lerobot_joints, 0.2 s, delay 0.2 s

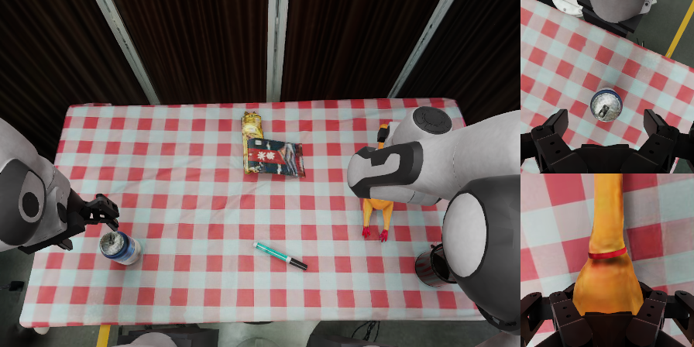R joints -2 18 -2 -144 2 162 -43, 461 -289 27, 0 0 -100, -13 -99 0, 48. L joints 12 -37 12 -164 6 115 125, 248 351 213, -18 -10 -98, -46 89 0, 85. Camera 108 -2 899, 39 3 -92, 5 -100 -1
{"right_j1.pos": -1.8, "right_j2.pos": 17.9, "right_j3.pos": -2.4, "right_j4.pos": -143.9, "right_j5.pos": 1.7, "right_j6.pos": 161.8, "right_j7.pos": -43.3, "right_grip.pos": 56, "left_j1.pos": 12.3, "left_j2.pos": -36.9, "left_j3.pos": 11.5, "left_j4.pos": -163.7, "left_j5.pos": 5.9, "left_j6.pos": 115.3, "left_j7.pos": 125.0, "left_grip.pos": 100}

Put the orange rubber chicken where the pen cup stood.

{"right_j1.pos": -1.9, "right_j2.pos": 18.0, "right_j3.pos": -2.3, "right_j4.pos": -143.9, "right_j5.pos": 1.8, "right_j6.pos": 161.8, "right_j7.pos": -43.3, "right_grip.pos": 19, "left_j1.pos": 12.3, "left_j2.pos": -36.9, "left_j3.pos": 11.5, "left_j4.pos": -163.7, "left_j5.pos": 5.9, "left_j6.pos": 115.3, "left_j7.pos": 125.0, "left_grip.pos": 100}
